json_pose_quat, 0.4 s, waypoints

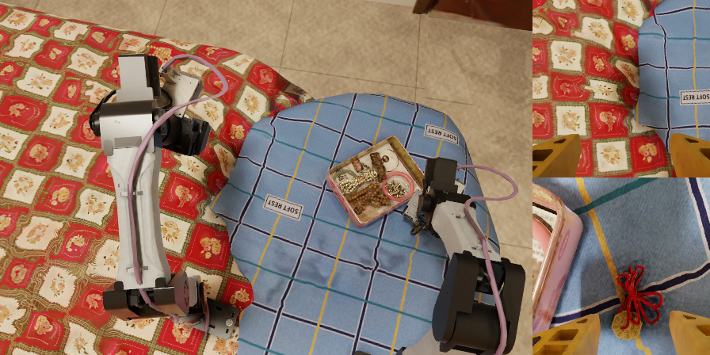R 366 -211 46, 28 -16 -95, -30 -95 7, 46. L 271 311 322, 48 -2 -88, -2 -100 1, 58. Camera -68 33 1070, 37 13 -92, 32 -95 0
{"right": {"position": [0.366, -0.211, 0.046], "rotation": [0.057, 0.976, -0.144, 0.153], "gripper": 0.046}, "left": {"position": [0.271, 0.311, 0.322], "rotation": [0.006, 0.969, -0.007, 0.247], "gripper": 0.058}}

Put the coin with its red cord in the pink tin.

{"right": {"position": [0.366, -0.219, 0.038], "rotation": [0.064, 0.972, -0.162, 0.155]}, "left": {"rotation": [0.005, 0.969, -0.007, 0.248]}}
